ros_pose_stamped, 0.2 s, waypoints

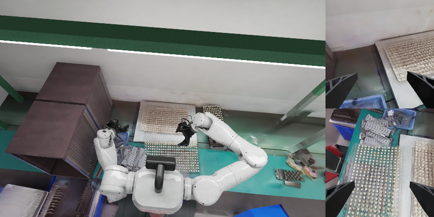R 352 -104 321, -8 50 -86, 98 17 1, 89. L 461 310 249, 78 -22 -59, -27 -96 0, 90. Camera -166 -7 1457, 54 2 -84, 9 -100 3
right_pose: {position: {x: 0.3518, y: -0.1038, z: 0.3208}, orientation: {x: -0.619, y: -0.740, z: -0.172, w: 0.200}}
right_gripper: {position: 0.0892}
left_pose: {position: {x: 0.4605, y: 0.3096, z: 0.2488}, orientation: {x: 0.883, y: -0.120, z: 0.449, w: 0.062}}
left_gripper: {position: 0.0898}

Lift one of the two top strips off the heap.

right_pose: {position: {x: 0.3469, y: -0.0835, z: 0.3261}, orientation: {x: -0.594, y: -0.766, z: -0.152, w: 0.195}}
